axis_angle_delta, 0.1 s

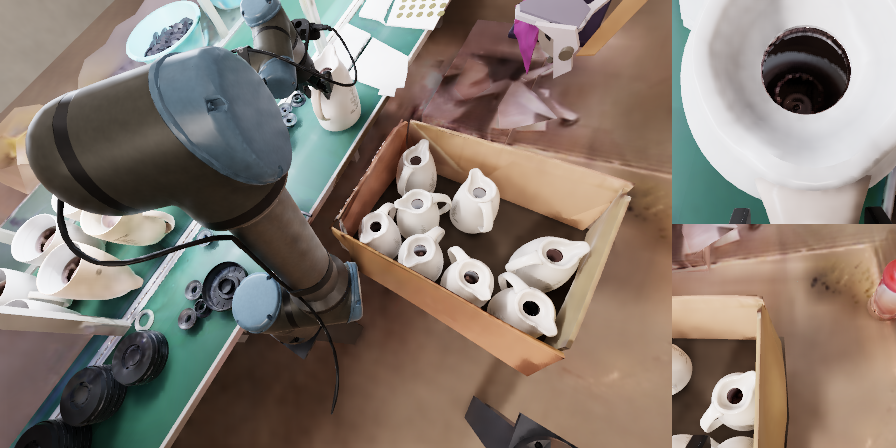R 377 -363 434, 49 2 -87, -2 -100 -3, 88. L 554 526 167, 27 6 -96, 22 -97 0, 56. Camera 79 -7 764, 22 41 -89, 50 -83 -25

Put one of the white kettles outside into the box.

right position: 0.0 0.0 0.0
left position: 0.1 0.1 -0.9; rotation: 0.16 0.81 0.56 0.1; gripper: 4.0
